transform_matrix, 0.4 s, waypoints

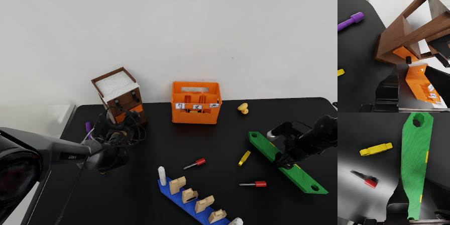R 304 -329 41, 13 8 -99, 50 -87 0, 51. L 419 195 129, 87 1 -50, 41 -57 71, 67. Camera 27 36 628, 65 3 -76, -1 -100 -4
right matrix: 0.855 0.501 0.135 0.304 0.494 -0.866 0.081 -0.329 0.157 -0.002 -0.988 0.041; gripper: 0.051
left matrix: 0.274 0.415 0.868 0.419 0.819 -0.573 0.015 0.195 0.503 0.707 -0.497 0.129; gripper: 0.067

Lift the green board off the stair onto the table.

right matrix: 0.863 0.487 0.135 0.303 0.480 -0.873 0.079 -0.332 0.157 -0.003 -0.988 0.030; gripper: 0.048
left matrix: 0.274 0.416 0.867 0.419 0.820 -0.573 0.016 0.195 0.503 0.707 -0.497 0.129; gripper: 0.068
